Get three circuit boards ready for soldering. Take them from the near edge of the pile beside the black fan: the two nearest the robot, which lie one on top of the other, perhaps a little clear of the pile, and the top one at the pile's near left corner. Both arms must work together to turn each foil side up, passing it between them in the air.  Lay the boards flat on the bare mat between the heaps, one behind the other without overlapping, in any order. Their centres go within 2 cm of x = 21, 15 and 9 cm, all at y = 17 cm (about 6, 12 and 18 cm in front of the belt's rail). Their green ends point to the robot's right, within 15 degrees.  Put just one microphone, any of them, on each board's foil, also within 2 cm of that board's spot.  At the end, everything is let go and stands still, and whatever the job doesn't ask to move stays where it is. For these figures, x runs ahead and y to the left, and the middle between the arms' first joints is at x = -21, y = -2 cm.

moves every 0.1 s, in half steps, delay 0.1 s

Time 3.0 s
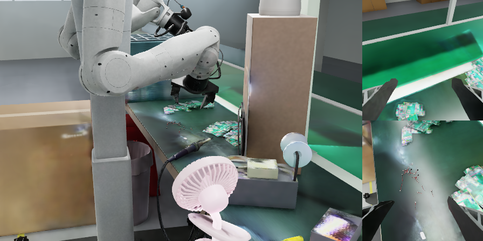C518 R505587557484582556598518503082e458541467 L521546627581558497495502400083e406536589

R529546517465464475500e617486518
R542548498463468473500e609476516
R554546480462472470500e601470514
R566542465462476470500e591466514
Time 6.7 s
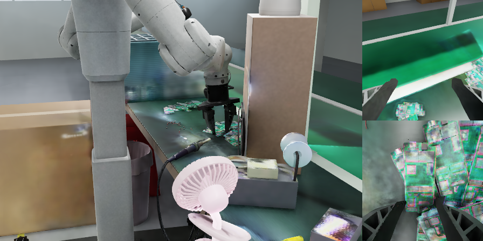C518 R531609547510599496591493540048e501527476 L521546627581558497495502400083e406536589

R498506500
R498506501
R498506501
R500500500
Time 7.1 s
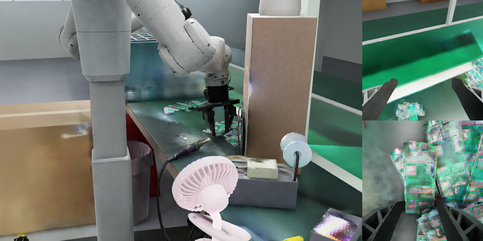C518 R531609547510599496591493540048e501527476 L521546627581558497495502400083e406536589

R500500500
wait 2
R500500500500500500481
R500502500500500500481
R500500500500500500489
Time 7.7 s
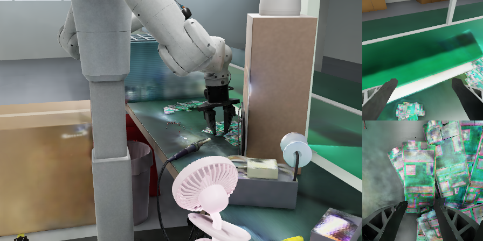C518 R531609547509599496591493540039e501527476 L521546627581558497495502400083e406536589

R500500500500500500492
R500500500500500500492
R500500500500500500492
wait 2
R500494502 L498506489494502501500
R499488504 L497512479485504501500
R499482504 L496518474482506500500
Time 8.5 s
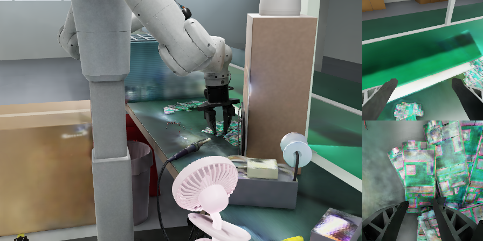C518 R531608548509600496591493540038e501527476 L521547625581558492493497400083e406536589

R499482504 L496518476484506500500
R500488502 L496514485488504499500
R500490502505496495490 L494514484487504501494
R500490502509494490490 L493516480485504501494
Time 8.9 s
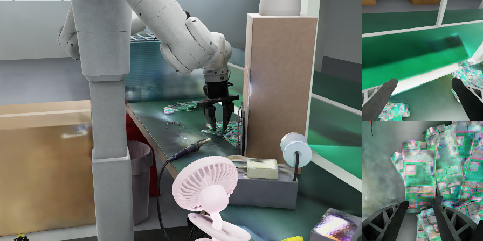C518 R531606548510599497591492541038e502526475 L521549621581557484489488401082e405536588

R495490503511494488490 L494518476484504500500
R494490507513494489490 L496518474482504500500
R495494503508496494490 L496514483487504501500
R495494503508494494490 L496512481487504501500
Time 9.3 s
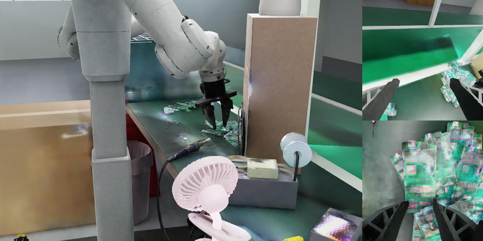C518 R530604549518598505588482543038e499527469 L520553616580554475486477404077e405536586

R497490505511494490490 L497514477485506501500
R493490504513494489490 L496518472484506500500
R493490504513492489490 L496518472484506500500
R495494503508494494490 L496512481488504499500
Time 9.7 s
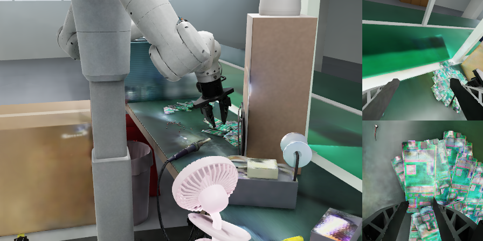C518 R530602550525596514584471546038e495529465 L519556611579551466482467407077e405536586

R495492503508496494490e467514484 L496512481488504499494
R499488506513494489490e458516477 L496514476484506500494
R489492503515494491490 L495518472481506502500
R493492502513494491490 L496516474482506500500
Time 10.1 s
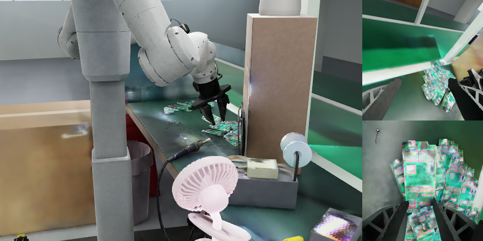C518 R530600551530593521580464547038e490530461 L518558608578548460479459411072e406536585

R495492503508496494490 L498510481488504499500
R493494502508496494490 L498510481488504499500
R497490505511494488490e466508479 L498512475486506499500
R493490502511492488490e461506476 L498516473484506500500
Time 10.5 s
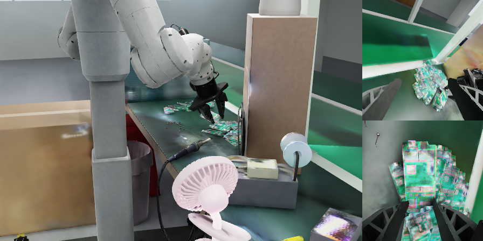C518 R530598552536588530575453547038e486531456 L517561603576543451476449417072e406536585

R491490504513492491490 L498514473482506500500
R496494501508496494490 L498508481488504499500e493496513
R493492502511494490490 L498510481486506505494e493494527
R494484507516490483490 L494516476483512512494
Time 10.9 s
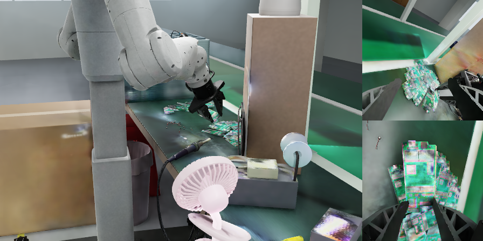C518 R529596554540583539569444546038e480531452 L517563598574538444473440424070e406536587

R491488504516492485490 L494516476483512512500
R491488504518492486490 L497512477483512512500
R490484506518490484490 L498512475480514514500e507494549
R491488502515490487490 L499510479483512512500e504492550
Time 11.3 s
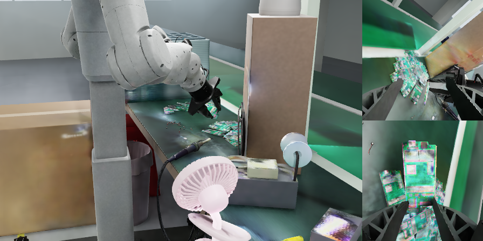C518 R528593555546573551559432543038e476529447 L516565594566536434473429435067e407536592

R493486504515490487490 L495516480485512513500
R495486505516490483490 L496516476482514514500
R491490502514492485490 L497512479483512512500
R491492502516490485490 L499510479483512512494e513488548
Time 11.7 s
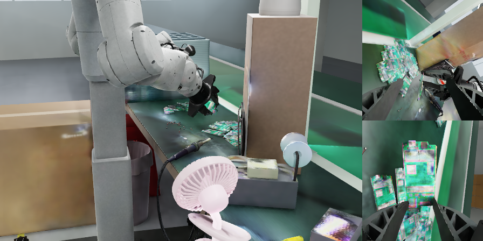C518 R527589557549560563548421538038e472527442 L515568589557533424475419447067e409535601

R490488506518488484490 L498512475480512514494e513486555
R492494500514492487490 L493516480486514513500
R491492502514492487490 L495514480485512513500
R491488504516490483490 L497510479480512514500
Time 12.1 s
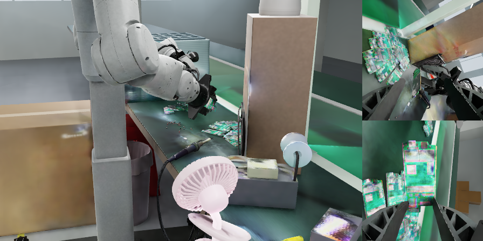C518 R526586558551546573536412530038e470526440 L514570584548527416479411459061e412533609

R491492502514490485490 L499510479483512512500e526488544
R491496502514490487490 L500510482485512511500e525484547
R493494504513492489490 L496514485487512511500
R491496502511492488490 L497510485487510509500
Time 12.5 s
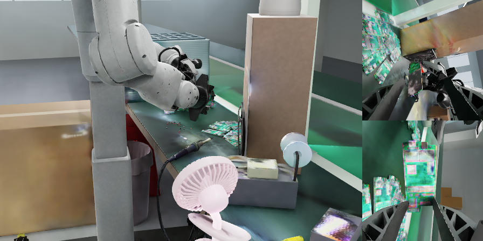C518 R525583559550531581524405522038e469525439 L513572580539519410484405473061e417532615

R491494504511492490490 L499506485490508508500
R493496502510494492490 L499506487490508508494e523486530
R495494505510494492490 L499506487490506508494e524484535
R495496503508494492490 L496510493494508509500
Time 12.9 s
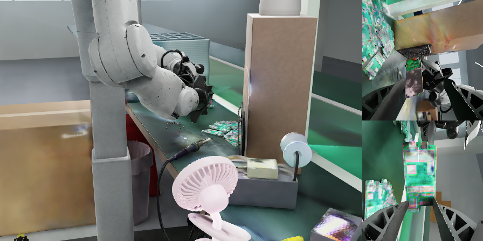C518 R524581560548521585516402515038e469526440 L513573576533513406489402483058e422531619

R497496503506496491490 L498508491492506506500
R497494503506496493490 L500506492493506504500
R497494505505496495490 L500504492493506504500e521488522
R498496501505496495490 L502502492495504503500e519484525
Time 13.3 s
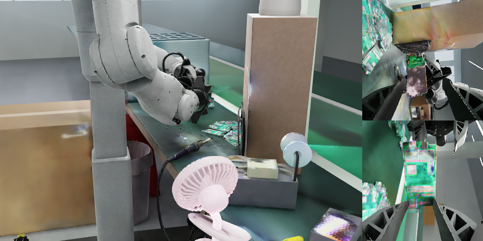C518 R523580561546514588511401510038e469527441 L512574575528508404492401489056e426530622

R497496503505496495490 L499506498499504504500
R498498501503498495490 L499504496497504503500
R497496503505498495490 L499504496495504503500
R497498503505496495490 L499504494495504505500e520488517
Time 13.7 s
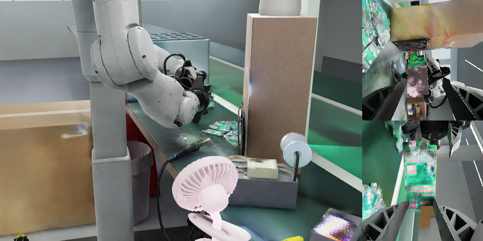C518 R523578561545508589507400506038e469527442 L512575574525506403495400492056e430528625

R497498503505496495490 L500504492495502505500e521486522
R500496502503498495490 L499506498497504503500
R497496503503496497490 L499504496497504503500
R497496503505496495490 L501504494497504503500
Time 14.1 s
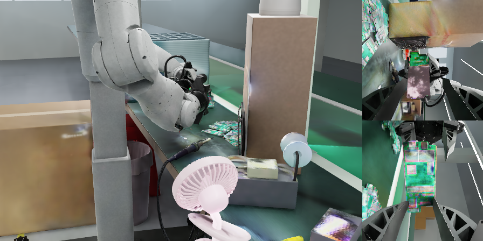C518 R522578562543505590504400504038e470528443 L511576572524503403497400496056e433526628

R498496501505498495490 L500502492495504503500e524490512
R495498503505498497490 L500502492495504503500e527488515
R497496503503496497490 L499506498497504503500
hold
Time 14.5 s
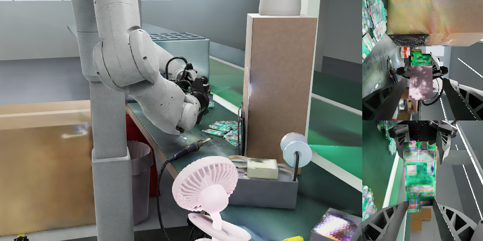C518 R522577562541500591501400500038e470529444 L511576571521500402500400500056e437525629

hold
hold
hold
L502500482500508498500e517502496
L505500454501520494500e547504491
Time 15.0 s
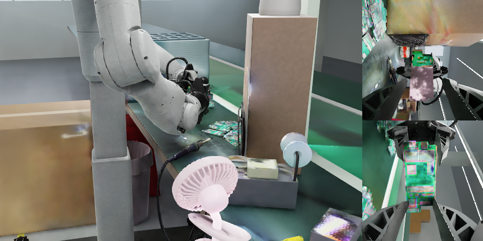C518 R522577562541500591500400500038e470529444 L511577570520500402500400500056e439525629

L509498447500524492500e558502489
L509496471499514496500e537500493
L506498493
hold
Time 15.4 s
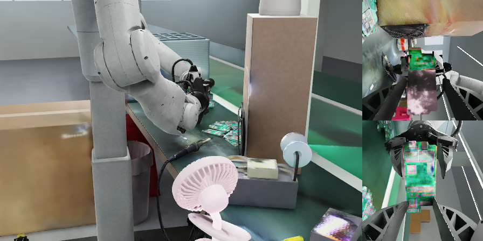C518 R522577562541500591500400500038e470529444 L512577563509499400497400500056e446526627

hold
hold
L500500500500500500474
L500500500500500500474
L500500500500500500484
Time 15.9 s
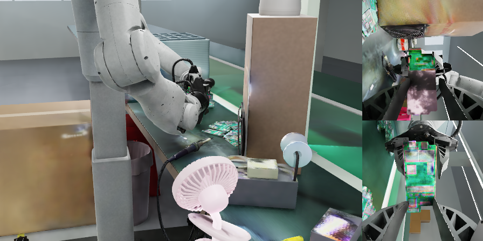C518 R522577562540500591500400500038e470529444 L512577563509500400497400500042e446526627

L500500500500500500492
L500500500500500500492
L500500500500500500492
R500502500500500500514
R500502500500500500510
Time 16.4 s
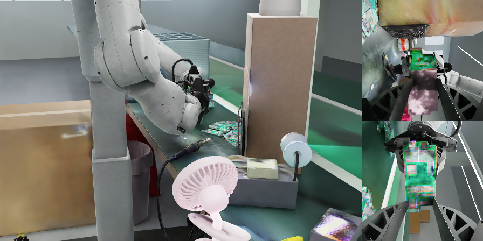C518 R522577562540500591500400500039e470529444 L512577563509500400497400500038e446526627

R500500500500500500506
hold
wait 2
R498504493497502503500 L506506510508504492490
R495508486492504506500 L512512517514510485490
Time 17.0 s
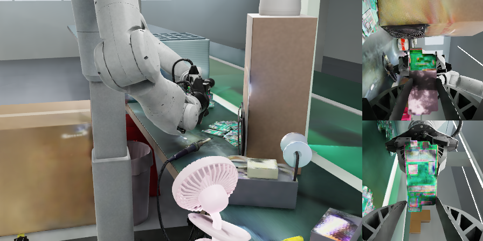C518 R522577562541500591500400500047e470528443 L512577563508501400496400499038e447525627

R492510484490504508500 L517512523514510483490
R496508493487504509500 L518512521515510481490
R502508499485504511500 L516514520515510481490e540474514
R503504503487504509500 L518512519514510483490e539472516
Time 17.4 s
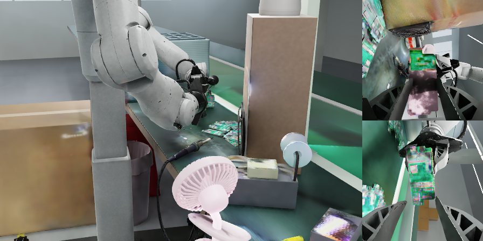C518 R521580560542513590508401510047e470526440 L515580567501510401481402490038e453523628

R505506503487506511500 L516516527519512482490
R505510503485506513500 L518514527519512480490
R505506503485506509500 L517512523516510483490
R507506506485506509500 L518510521514510483490
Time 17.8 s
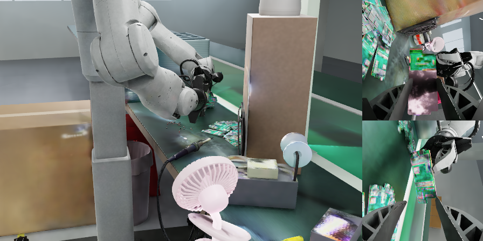C518 R521582561544526586516404521047e470525439 L517583572495523403468407480038e459519630

R507506506485506511500 L518512521515510481490
R509504506487504509500 L518512521515510481490
R509504506487504509500 L518514521515510481490e525476508
R509508506485506511500 L518514521517510481490e527474509
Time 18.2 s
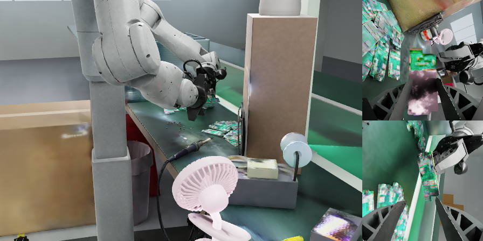C518 R522585562544539581524408531047e471526440 L520586575492533406455415474038e463517630

R506504508487506511500 L516514527518510484490
R506504508487504511500 L516512527516510483490
R508508508485506511500 L516514527517510481490
R508506508487506509500 L517512523515510481490
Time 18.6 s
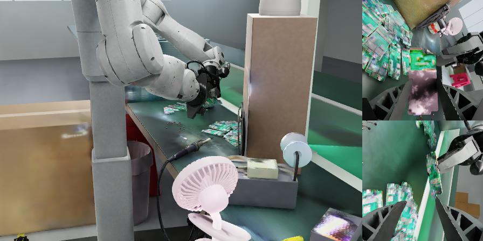C518 R523587563543550575532414539047e473527442 L523589579490543411444423469037e466514631

R506506508487504509500 L515512522515510481490
R505510505485504511500 L517514525517510481490
R504506509487504509500 L515512524514510483490e515480508
R504508509487504511500 L517512525514510483490e515478508
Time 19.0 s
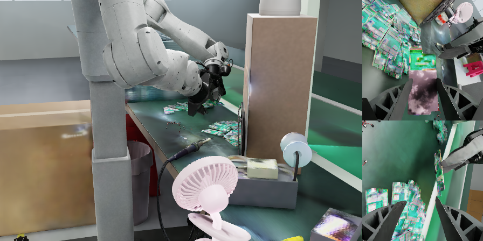C518 R524589564542561568540421547047e475528445 L525592583490554416432435466037e467511632

R504512507485506511500 L516514529519512482490
R506508508485506509500 L517512525517510481490
R504512507485504511500 L515510524514510483490
R507514506485504511500 L514514526517510481490
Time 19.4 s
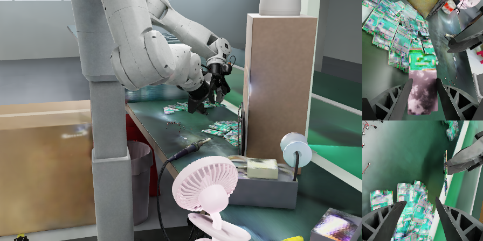C518 R524592565538572558549431554047e479531451 L529595587491565424421449466038e469508634

R507512506485506511500 L517512525515510481490
R505514505485506511500 L515512524514510483490
R506514508485504511500 L516514527517510481490
R507514506485504511500 L515512524514510483490
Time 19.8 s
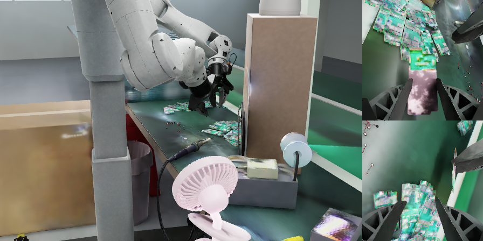C518 R525595566534580549555441559047e482533457 L531598591494573432414462466038e469507635

R507512506485506509500 L513510524514510483490
R505514505485506509500 L513512522514510483490
R503514505487504509500 L513510522514510485490
R505508503492502506500 L508506516511506490490
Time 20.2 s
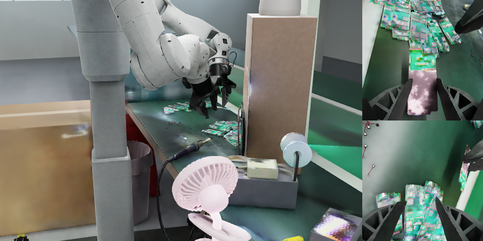C518 R525598567529588538561452563047e487534465 L534601596499581441407477471038e468505636

R503508503492502506500 L509504515509506490490
R503512503490504508500 L508508516509506488490
R503510503490504508500 L510508517509506488490
R504510501490504506500 L506508516509506490490
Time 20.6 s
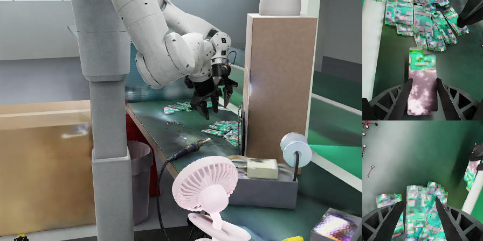C518 R526599568525591533564459564047e489534469 L536602598503583445405485473038e468504637

R503508503490504506500 L507506514508506492490
R503508503490502506500 L505506514508504494490
R503508503492502506500 L505506512506502493490
R502510500492502506500 L503506511505502495490
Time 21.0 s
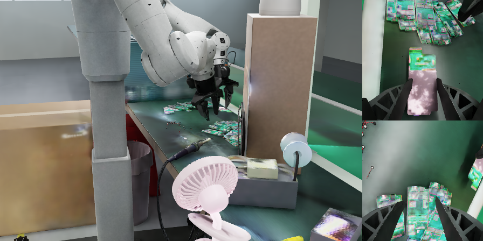C518 R526601569522594527567466566047e491533474 L538603600506586449403492476038e467504637

R502508500493502504500 L502508511505502495490
R503506503493504504500 L502506509503502495490
R501506502495504505500 L502506509503502497490
R502506500495502503500 L500508510502502499490
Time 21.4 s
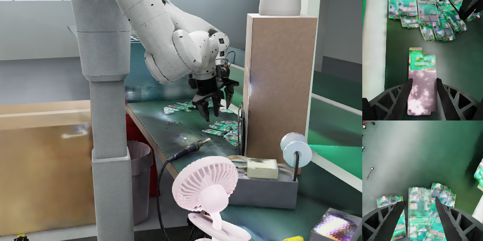C518 R526602569519596522569471566047e493533478 L538604601508587452403496477038e467504638

R502508499495502505500e520490511 L500508508502502499490
R502506500495502505500e523486514 L501506504
R508504502493502502500 L501506504503502497490
R501506502493502502500 L501508504
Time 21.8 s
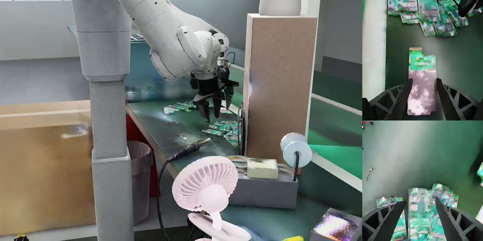C518 R526603569516597518571476566047e496531481 L539605602508588453402498478038e467504637

R501506502493502504500 L497508505
R502508500493502504500 L498510508
R504506501495502505500 L499510506502502499490
R500508500495502505500e519486513 L499508504
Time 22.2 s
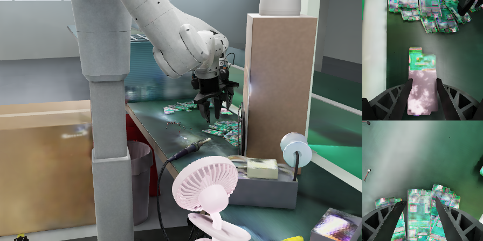C518 R527605570514598513572481566047e498530485 L539606603509588454402499479038e467504637

R502504500e517488506 L498504501
R506500499
hold
hold
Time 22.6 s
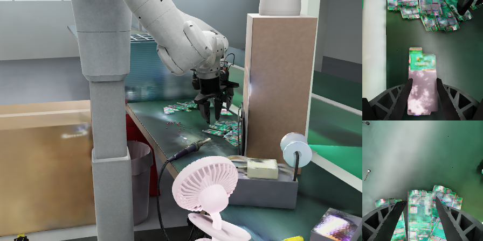C518 R527605570512599511573483566047e500529486 L539607603509588454402500480038e467504637

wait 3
R500502500 L500502500
R500506502499500498500 L500504500
R500508502 L500504500
R498506501500502498500
R498506501 L500502500
R493508502499500498500e510492502 L500504500
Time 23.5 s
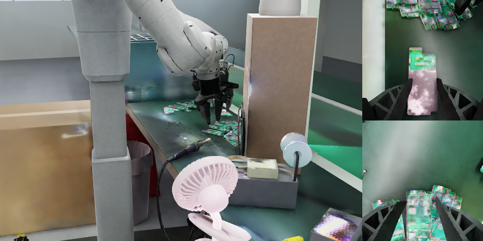C518 R527606570514598511573482565047e500529487 L539608604509588454402500479038e468505637

R495508503e512492503 L500504500
hold
L502502500
L502504499
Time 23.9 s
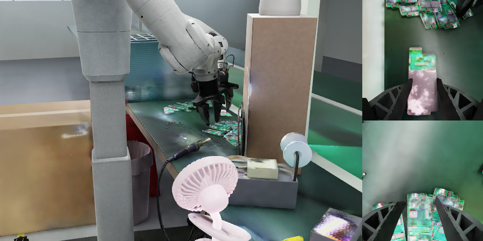C518 R527607570515598510573482566047e501528487 L539608604509588454402500479038e468505636

L500504498
L498504500
L500506500
L500506500
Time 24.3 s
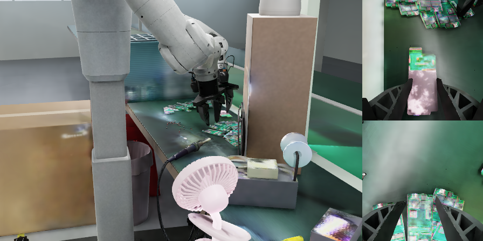C518 R526607571515598510573482566047e501528487 L539609603509588454402500479038e468505636

L500504500
L500504500
Re511492498 L500506500
Re511492498 L500506500
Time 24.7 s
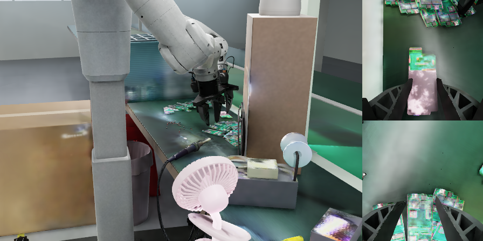C518 R526607571515598510573482566047e501528487 L539610604509588454402500479038e468506636

R503500497 L500506500
R500500500 L500500500
R500500500
L500498500
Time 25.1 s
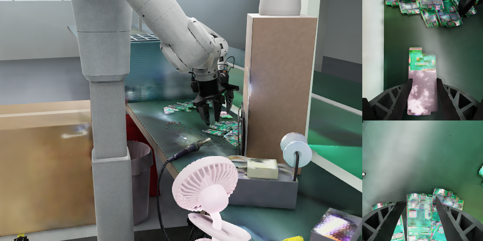C518 R527607571515598510573482566047e502527488 L539610603509588454402500480038e468506635

hold
L500496502500500500516
L500494502500500500516
L501494504500500500512
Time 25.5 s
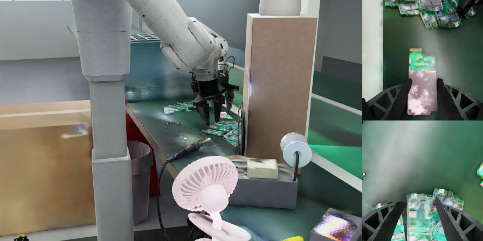C518 R527607571515598510573482566047e502527488 L539610603509588454402500480046e468506636

L501496504
L503496505
L503496505
L503496503
L501498502
hold
R498502500
R499506498
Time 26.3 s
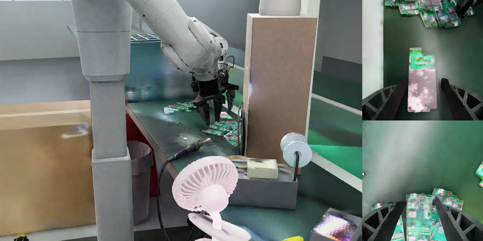C518 R527607571515598510573482566047e502527487 L539609604509588454402500480053e468505636

R497506497500500498500
R496506499
R496504501
R498504501
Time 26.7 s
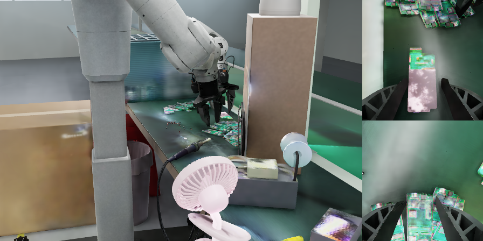C518 R527608570516598510573481566047e502527487 L539609604509588454402500480053e468505636

R496506501
R495506503
R497506503
R498506501
